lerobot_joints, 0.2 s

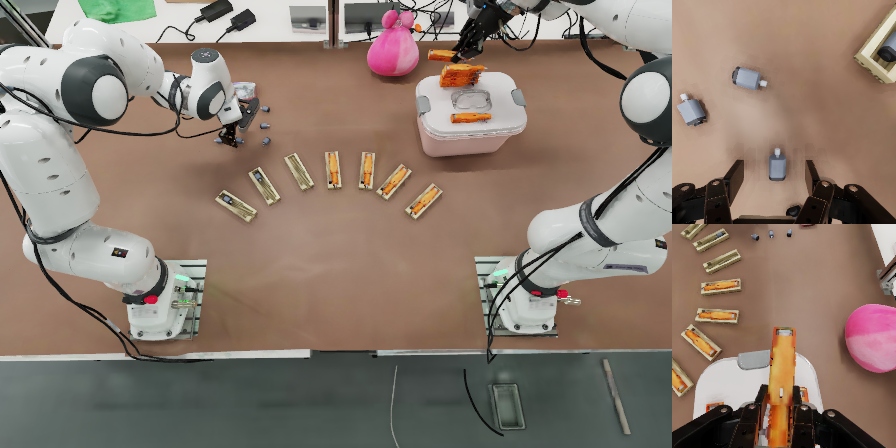R joints -14 8 23 -110 24 122 -86, 598 -343 296, 3 41 -91, 99 -11 -1, 24. L joints -13 25 -6 -126 5 151 87, 518 349 23, -1 0 -100, -93 35 1, 62. Camera -233 21 1052, 38 -1 -93, -2 -100 0
{"right_j1.pos": -13.9, "right_j2.pos": 7.6, "right_j3.pos": 23.4, "right_j4.pos": -110.1, "right_j5.pos": 24.3, "right_j6.pos": 122.0, "right_j7.pos": -86.4, "right_grip.pos": 29, "left_j1.pos": -12.6, "left_j2.pos": 25.5, "left_j3.pos": -6.2, "left_j4.pos": -125.9, "left_j5.pos": 5.4, "left_j6.pos": 151.2, "left_j7.pos": 87.0, "left_grip.pos": 74}

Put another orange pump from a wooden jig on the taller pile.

{"right_j1.pos": -18.1, "right_j2.pos": 14.6, "right_j3.pos": 20.6, "right_j4.pos": -102.8, "right_j5.pos": 23.9, "right_j6.pos": 115.7, "right_j7.pos": -100.6, "right_grip.pos": 0, "left_j1.pos": -12.7, "left_j2.pos": 25.3, "left_j3.pos": -6.0, "left_j4.pos": -126.7, "left_j5.pos": 5.7, "left_j6.pos": 152.4, "left_j7.pos": 86.4, "left_grip.pos": 74}
